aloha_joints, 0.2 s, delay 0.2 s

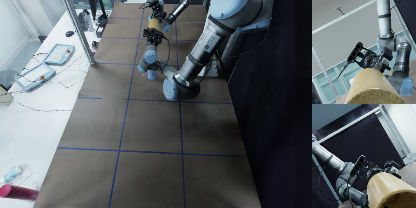R joints 38 -66 86 31 115 58, 394 -103 343, 2 100 0, 86 -1 -51, 36. L joints -36 -131 -71 -210 -113 1, 429 -17 326, 0 -100 0, -89 0 -45, 83. Camera 372 1118 1010, 2 -57 -82, -100 -3 1
[-0.628, -2.286, -1.233, -3.657, -1.977, 0.013, 0.95, 0.671, -1.155, 1.497, 0.541, 2.001, 1.016, 0.41]

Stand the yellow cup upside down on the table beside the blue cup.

[-0.621, -2.220, -1.362, -3.436, -1.975, 0.011, 0.49, 0.770, -1.275, 1.505, 0.692, 2.063, 1.096, 0.55]
